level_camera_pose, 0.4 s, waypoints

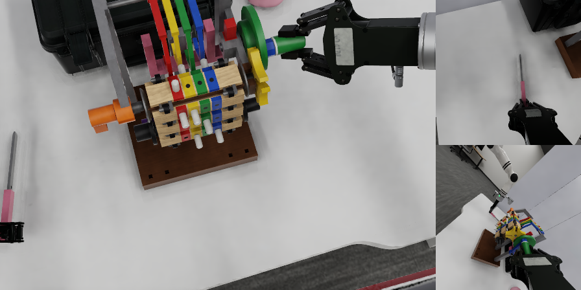R 84 575 327, -91 37 21, -17 -77 62, 20. L -289 789 155, 1 98 17, 100 -2 3, 10. Camera 822, 0 94 34, 100 0 0
R521644332409537521483423562020 L428697289501598517600498503010

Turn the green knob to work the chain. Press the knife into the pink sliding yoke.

R521644332409537521483423562007 L429686291503598518599499489000
